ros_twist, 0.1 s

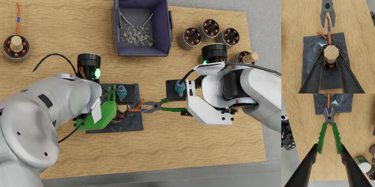R 255 -85 139, 1 18 -98, 100 -5 0, 36. L 259 17 73, -9 -79 -61, -99 11 0, 18. Camera 161 202 712, 18 -33 -93, -10 -94 32

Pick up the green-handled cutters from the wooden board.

right_twist: {linear: {x: -0.014, y: 0.016, z: -0.026}, angular: {x: 0.04, y: 0.04, z: 0.02}}
right_gripper: {position: 0.033}
left_twist: {linear: {x: 0.000, y: 0.000, z: 0.000}, angular: {x: 0.00, y: 0.00, z: 0.00}}
left_gripper: {position: 0.005}
